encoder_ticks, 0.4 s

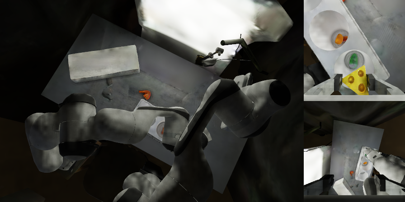R joints -23 -13 9 -111 11 94 109, 471 -332 484, -4 18 -98, -98 -17 1, 77. L joints -40 29 -23 -108 15 134 -79, 304 -306 169, -1 0 -100, 80 -60 -1, 44. Camera 212 -154 1340, 16 9 -98, 48 -88 0
1782,1905,2148,783,2174,3119,3285,77,1595,2383,1787,823,2214,3570,1150,44

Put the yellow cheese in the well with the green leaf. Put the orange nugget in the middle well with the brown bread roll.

1782,1905,2148,783,2174,3119,3285,78,1587,2421,1800,824,2239,3609,1135,39
